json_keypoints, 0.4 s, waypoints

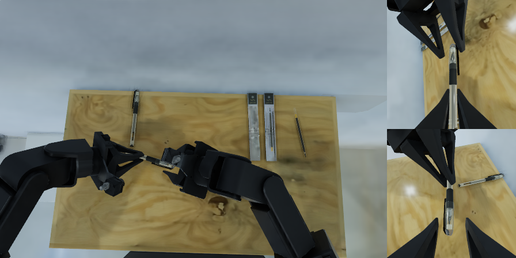R 447 62 109, 21 73 -65, 96 -28 0, 36. L 460 135 107, 18 -80 -56, -80 21 -56, 10. Camera 364 10 816, 22 1 -98, 2 -100 0
{"right": {"points": [421.7, -25.4, 187.9, 419.5, 69.6, 109.4, 473.5, 54.1, 109.2]}, "left": {"points": [438.0, 231.8, 174.3, 448.2, 138.4, 98.1, 472.0, 132.0, 114.9]}}

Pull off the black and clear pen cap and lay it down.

{"right": {"points": [422.5, -21.7, 188.1, 421.3, 72.9, 109.0, 475.6, 56.8, 109.2]}, "left": {"points": [438.9, 232.8, 177.0, 453.9, 138.8, 103.3, 469.8, 134.5, 114.7]}}
